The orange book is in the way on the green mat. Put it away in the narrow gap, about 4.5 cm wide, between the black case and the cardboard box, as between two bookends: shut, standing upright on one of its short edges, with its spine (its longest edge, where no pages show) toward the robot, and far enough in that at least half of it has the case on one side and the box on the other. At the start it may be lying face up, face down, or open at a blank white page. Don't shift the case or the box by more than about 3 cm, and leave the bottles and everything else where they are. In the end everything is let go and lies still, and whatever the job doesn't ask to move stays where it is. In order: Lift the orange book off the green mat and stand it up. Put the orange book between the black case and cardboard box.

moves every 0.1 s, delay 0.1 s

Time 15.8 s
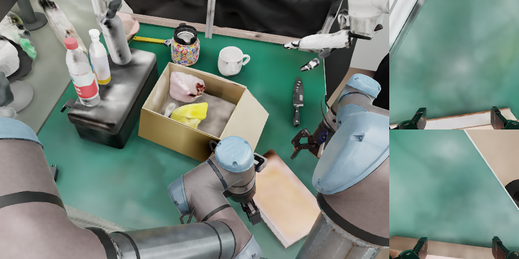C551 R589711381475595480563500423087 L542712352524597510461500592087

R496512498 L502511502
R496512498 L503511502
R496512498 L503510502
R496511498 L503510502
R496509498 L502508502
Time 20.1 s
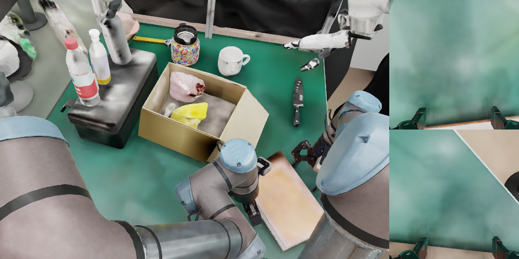C551 R589718374473595483554500416088 L545719354524597507471500596087

R507500486500509500500 L507498502500510500500
R508500486500509501500 L508497503500510500500
R508500486500510501500 L508497503500510499500
R508500486500510501500 L508497504501510499500
R507500486499510501500 L508497504501510499500
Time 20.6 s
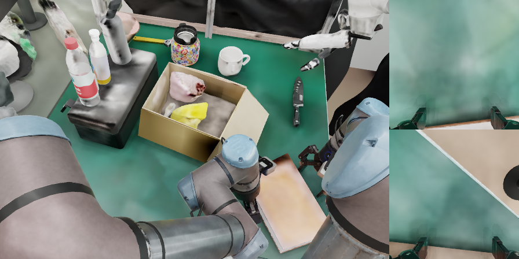C551 R592718370471595486545500411088 L546719355524597504481500598087

R508500487499510500500 L509498505501510499500
R508500487499510500500 L509498505500511499500
R508500487500510500500 L510498505500511499500
R508499487500510501500 L510498505500511499500
R505499489500508501500 L509497503500509499500
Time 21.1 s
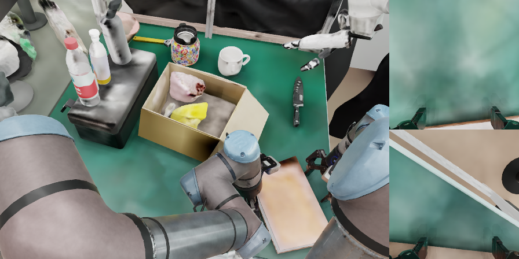C551 R595718367470595488536500407088 L548719356525597502491500600087

R505499489500508501500 L509497503500509499500
R505500489500508501500 L509497503500509499500
R506500488500509501500 L510498504500510499500
R506500487500510501500 L510498504500510499500
R506500486500510500500 L511498505501511499500
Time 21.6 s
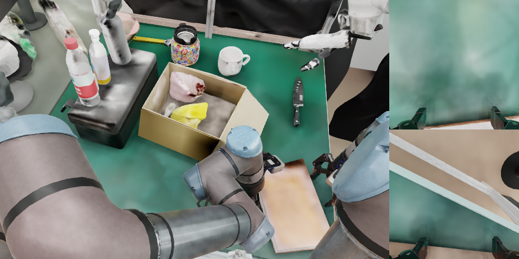C551 R598718364469595491527500404088 L550719357525597499501501600087

R505500488500509500500 L510498504501509500500
R504500488500509500500 L510497504501510500500
R504500488500510501500 L510497505500510500500
R504500487500511501500 L511497505500512499500
R505499486500512501500 L512497506500513499500
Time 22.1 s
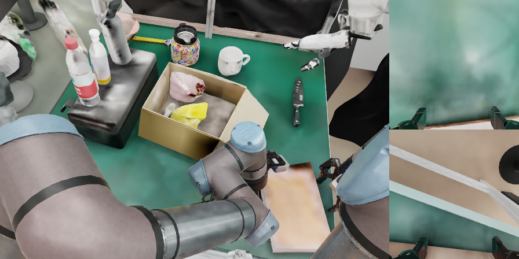C551 R601718360469595494517500401088 L552719359525597497511500599087

R504499486500512501500 L512498506500512499500
R504499486500513501500 L512498507500513499500
R504500486500514501500 L513498508500514499500
R503500486500514501500 L514498509500515499500
R503500486500514500500 L514498509500515499500
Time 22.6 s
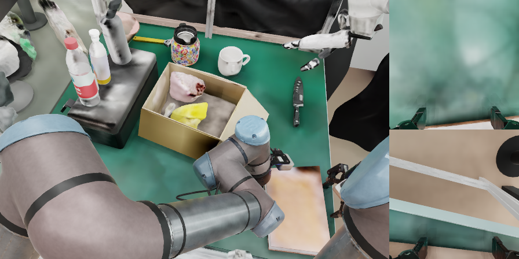C551 R603718356468595499503500400088 L555719361524597494524500597087

R502500487500514500500 L514497509500515499500
R502500487500515500500 L514497509500515499500
R501500488501515501500 L514497510500516499500
R501500488501515501500 L514497510500516499500
R500499490501513501500 L513498509500514499500
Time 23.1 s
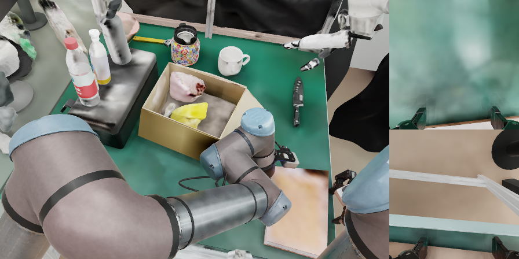C551 R605718352468595504488500401088 L558719365523597490538500592087

R499499491500512501500 L513498509500514499500
R498499492500513501500 L513498509500513499500
R497500492500513501500 L513498509499514499500
R497500492500514500500 L513498509499515499500
R497500493501511500500 L512498507499512499500
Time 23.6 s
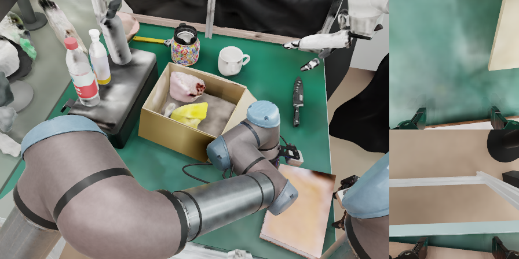C551 R605718349469595508474500403088 L561719368522597487551500586087

R495500493501512500500 L511498507500513499500
R494499493501513501500 L511498508500514499500
R492499492501514501500 L512498509500515500500
R492499492500515501500 L512498510500516500500
R490499492500516501500 L512498510499517500500
